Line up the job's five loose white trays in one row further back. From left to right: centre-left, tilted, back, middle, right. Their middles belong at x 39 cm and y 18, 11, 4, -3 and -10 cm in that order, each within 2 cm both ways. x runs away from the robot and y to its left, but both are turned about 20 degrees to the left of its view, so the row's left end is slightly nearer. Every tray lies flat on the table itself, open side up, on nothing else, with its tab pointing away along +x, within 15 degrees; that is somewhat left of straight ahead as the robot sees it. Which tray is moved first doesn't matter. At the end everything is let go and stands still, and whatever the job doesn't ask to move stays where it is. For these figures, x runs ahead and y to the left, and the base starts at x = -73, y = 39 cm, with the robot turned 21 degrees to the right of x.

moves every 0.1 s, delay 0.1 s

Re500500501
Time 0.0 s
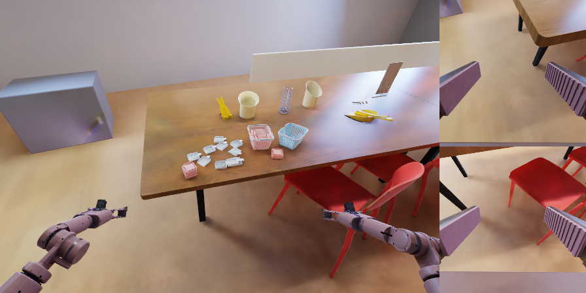C537 R615683381500567574600501499082e616627253 L392682385501567575600501497081e384627257 E500537

R500501498498502503500e499500502 L498501499
R500501497496504505500e499500505 L498502499
R500499496495506507500e499500507 L498501499
R501499494493508509500e499500509 L498501498
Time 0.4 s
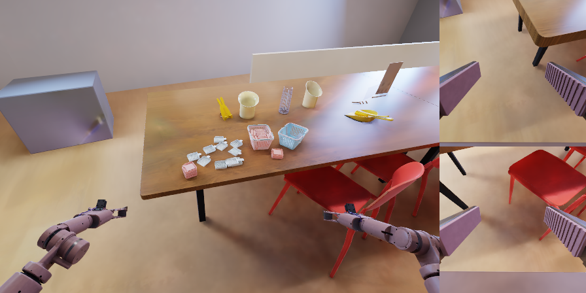C537 R615685379500571571600506494082e616627254 L392682385501566575600501497081e384627257 E500537

R502498493492511510500e500500512 L498501499
R503496491491513511500e500499513
R504496488490514511500e500499514
R505494485489517511500e500498515
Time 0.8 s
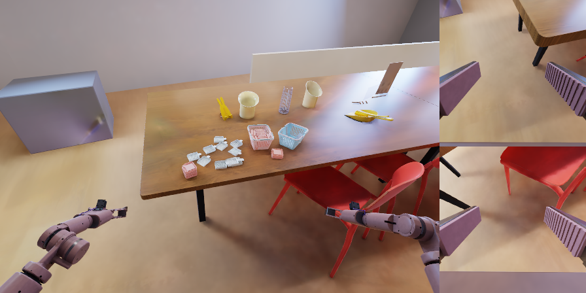C537 R616684375500579561595520474082e617627260 L392682385501567575600501497081e384627257 E500537

R506492482488519512500e499498517
R507490479488521512500e499497517
R508489476488523511500e500497517
R507487474488525510500e500496517
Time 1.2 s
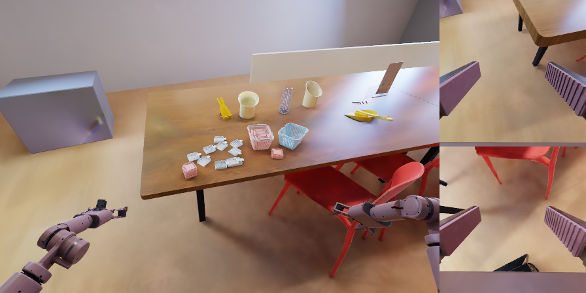C537 R620680366502589545577527442082e617625267 L392682385501567575600501497081e384627257 E500537

R506485471488526509500e500496518
R505483470488526509500e500495517
R504482469489526508500e499495517
R502482469490526507500e499495515
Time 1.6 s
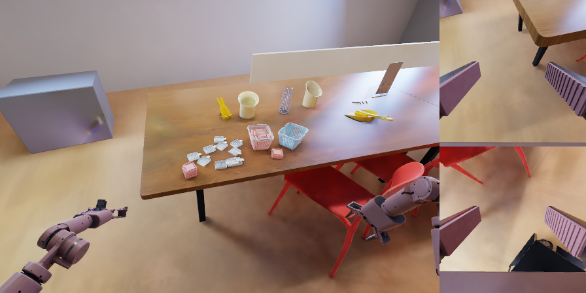C537 R623673354505596526543522412082e618623275 L392682385501567575600501497081e384627257 E500537

R499482469490526507500e500495515
R498482470490525506500e500494515
R497483472491522505500e499495513
R495484475493520504500e499496511
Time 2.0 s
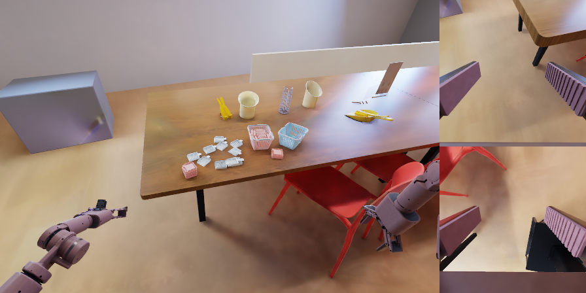C537 R624665340503599510503510401082e618621282 L392682385501567575600501497081e384627257 E500537

R494486479494517503500e499496509
R495489483495513502500e500497508
R495492487496510502500e500498505
R496495493498505502500e499499504
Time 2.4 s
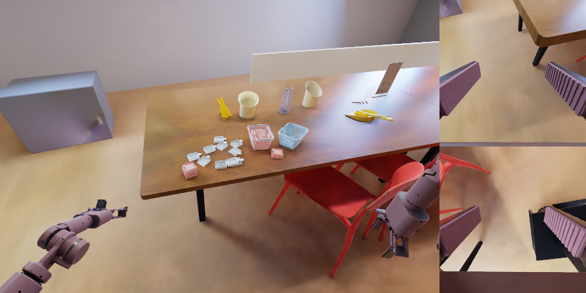C537 R622659332502600501478501402082e618619285 L392682385501567575600501497081e384627257 E500537

R498499497e499500501
R498501499
R498500498
R498500498
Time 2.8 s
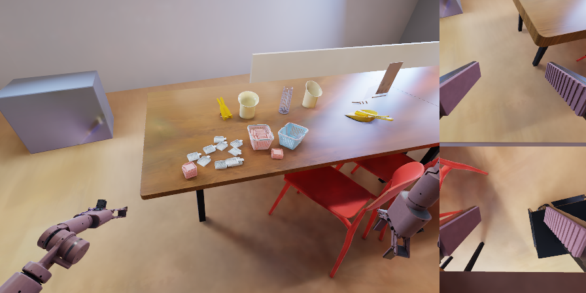C537 R622658331501600500475500403082e618619286 L392682385501567575600501497081e384627257 E500537

R498501499
R498501499
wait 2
B505500504
B510500509
B515500513
B518500514
B519499516
B519499517
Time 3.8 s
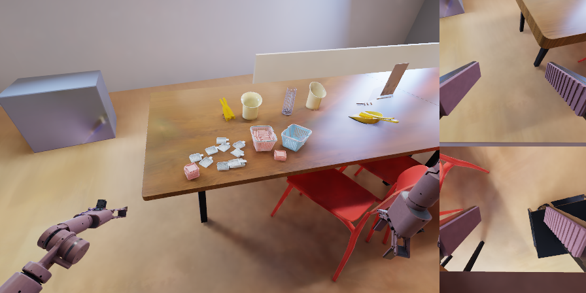C537 R623663335501600500477500403082e620624290 L393687384500567575600501499081e387632256 E500537

B519499517
B519499517
B519500517
B519500517
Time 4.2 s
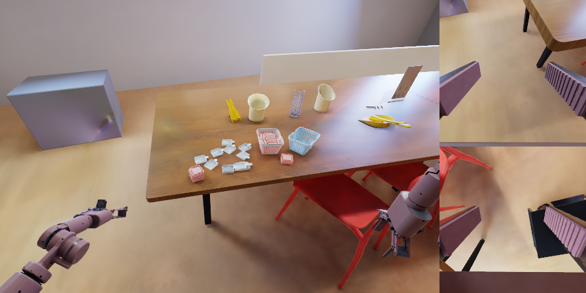C538 R621659333501600500476500403082e618619288 L391683384501567575600501498081e384627256 E500537

B519500517
B519500517
B519500517
B519500517
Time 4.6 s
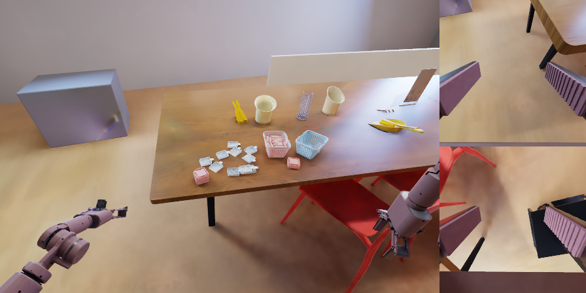C537 R620659332501600500476500403082e617620287 L390684384501567575600501498081e383628256 E500537

B519501517
B520501517
B520501517
B520501517
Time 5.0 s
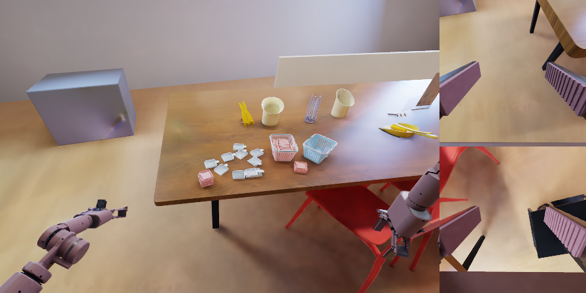C539 R627662333501600500476500403082e623622288 L396686383500567575600501498081e390630256 E500537

B519500517
B519500517
B519500517
B519501517
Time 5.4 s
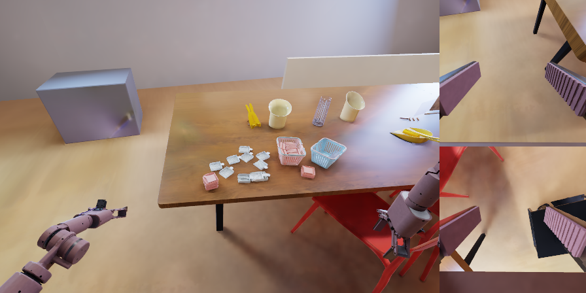C537 R621659334501600500476500403082e618620288 L391683385501567575600501498081e384628257 E500537

B519501517
B519501517
B519501517
B520501517
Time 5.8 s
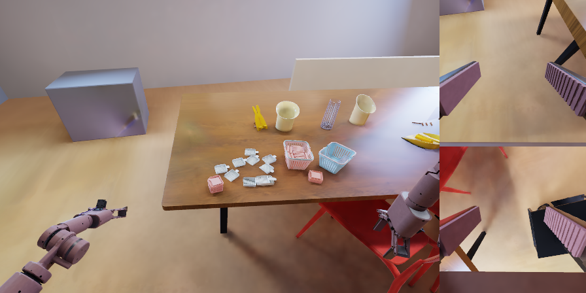C538 R623657334501600500475500403082e619618289 L393682386501567575600501498081e386626258 E500537

B520501517
B520501517
B520500517
B519500517
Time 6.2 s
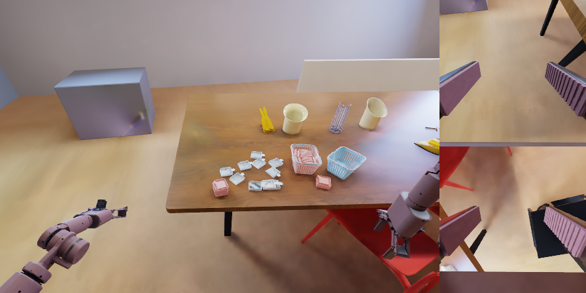C538 R623661328501600500476500403082e620621283 L393685379500567575600501498081e387629251 E500537

B519500517
B519501517
B519501517
B519501517
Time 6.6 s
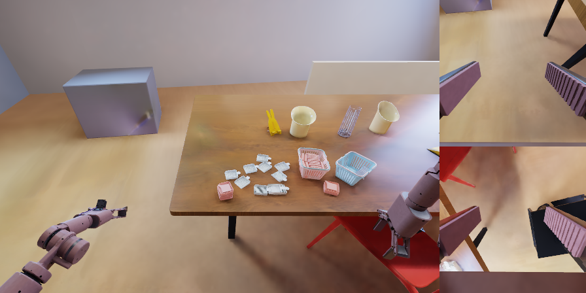C537 R622658333501600500476500403082e619619288 L392683385501567575600501498081e386627257 E500537

B520501517
B520500517
B520500517
B520500517
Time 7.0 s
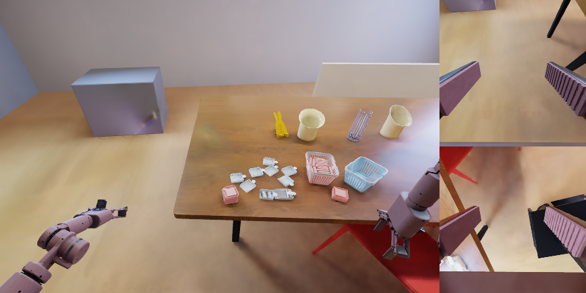C537 R623663335501600500475500403082e620624290 L393687387501567575600501498081e386632260 E500537

B519501517
B519501517
B519501517
B519500517
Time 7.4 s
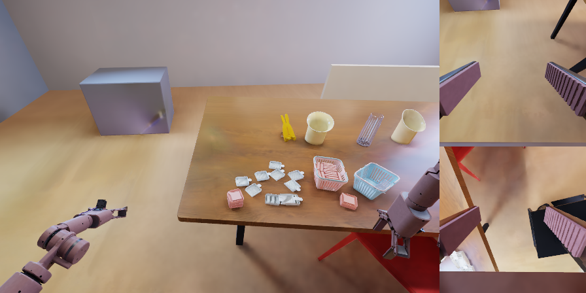C537 R628657336501600500476500403082e625618290 L398681386500567575600501499081e391626258 E500537

B520500517
B520500517
B520501517
B520501517
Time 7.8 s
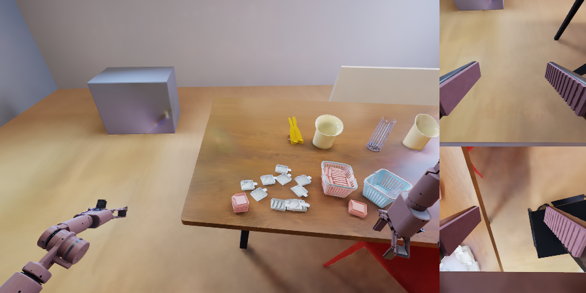C538 R620659330501600500475500403082e616619285 L390683383501567575600501497081e382627255 E500537

B519501517
B519500517
B519500518
B519500517
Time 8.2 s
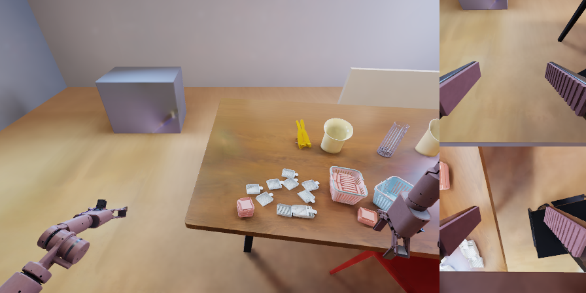C537 R621659331501600500476500403082e618620286 L391684383501567575600501498081e384628255 E500537

B520500517
B520501517
B520501517
B520501517
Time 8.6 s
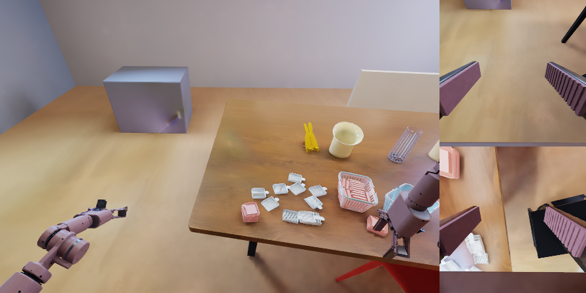C538 R623658331501600500475500403082e620619286 L394682384501567575600501498081e386627256 E500537

B519500517
B519500517
B519500517
B519500517
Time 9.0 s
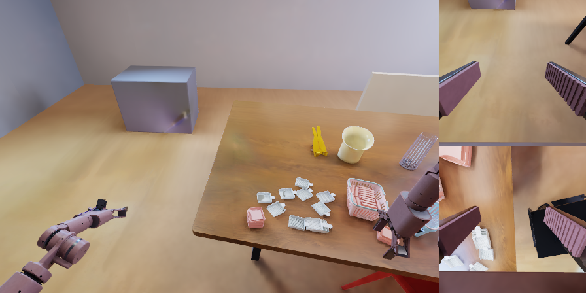C538 R621660334501600500476500403082e618621289 L391685384500567575600501499081e385629256 E500537

B520500517
B520500517
B520501517
B520501517
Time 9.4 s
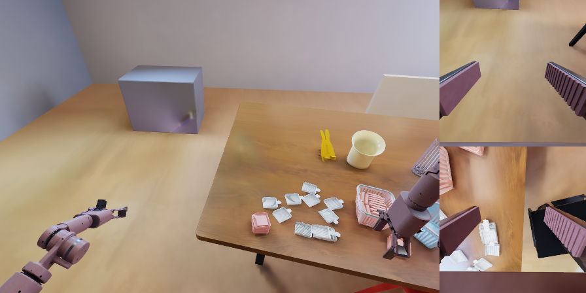C536 R624655337501600500476500403082e620615292 L393679388501567575600501498081e387623260 E500537

B520501517
B519500517
B519500517
B519500517
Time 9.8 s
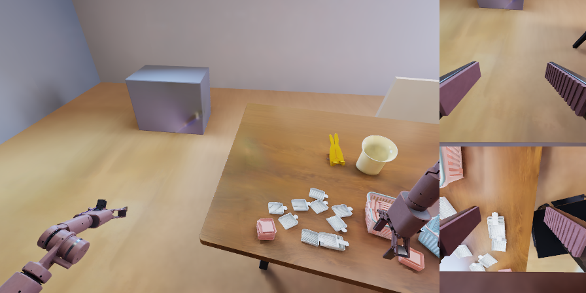C537 R622660332501600500476500403082e619620287 L392684384501567575600501498081e385628257 E500537

B519500517
B520500517
B520500518
B520500517
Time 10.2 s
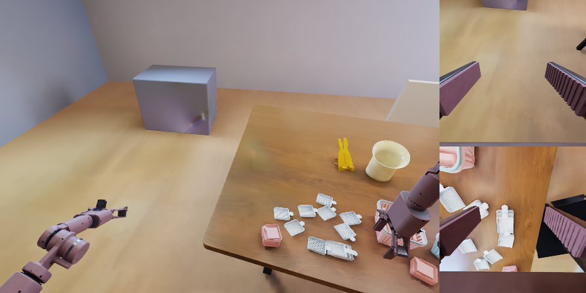C538 R620661333501600500475500403082e616621288 L391685387501567575600501497081e383629260 E500537

B520500517
B520500517
B519500517
B519501517
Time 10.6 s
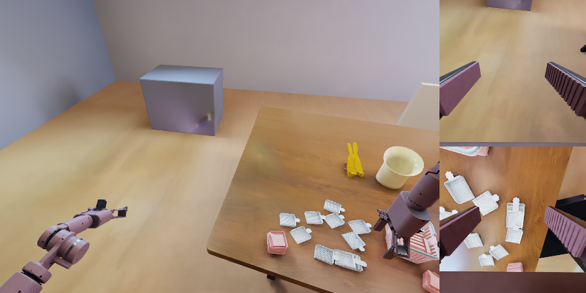C538 R623664330501600500476500403082e620624285 L393688382501567575600501498081e386632254 E500537

B519501517
B520501517
B520500517
B520500517
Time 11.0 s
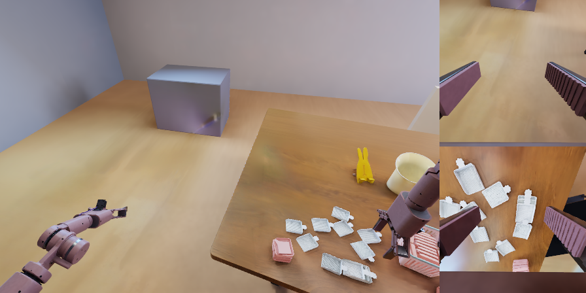C537 R624659334501600500476500403082e621620289 L394684385500567575600501499081e388628257 E500537

B520500517
B520500517
B519500517
B519500517
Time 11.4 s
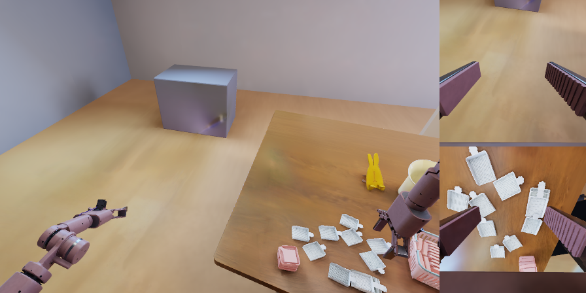C537 R623656334501600500476500403082e620617289 L393681385501567575600501498081e387625258 E500537

B519500517
B520500517
B520500517
B520500517
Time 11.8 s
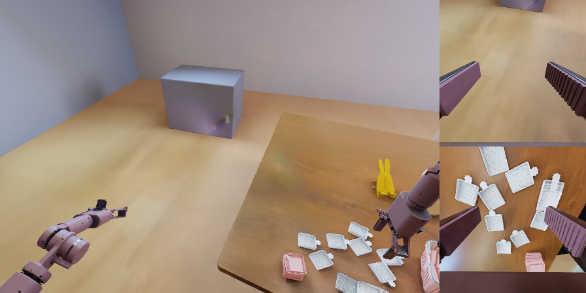C537 R622659333501600500476500403082e618619288 L392683385501567575600501498081e385628257 E500537

B520500517
B519500518
B519500517
B519500517
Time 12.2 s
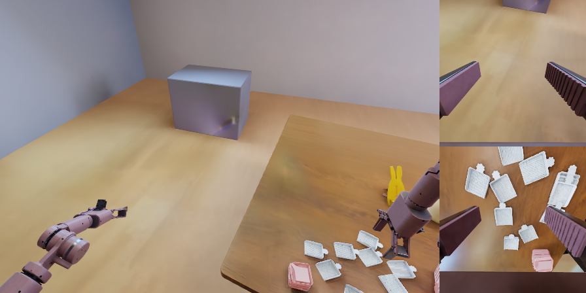C538 R618662330501600500475500403082e614623285 L388687384501567575600501497081e380631256 E500537

B515500513
B510500508
B505500504
hold
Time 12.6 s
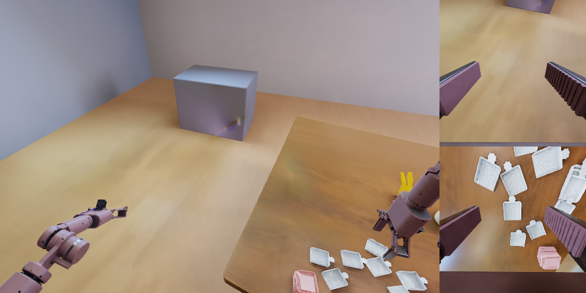C537 R618659330501600500474500403082e614620285 L389683386502567575600501496081e380628258 E500537

hold
hold
E314519
E314519
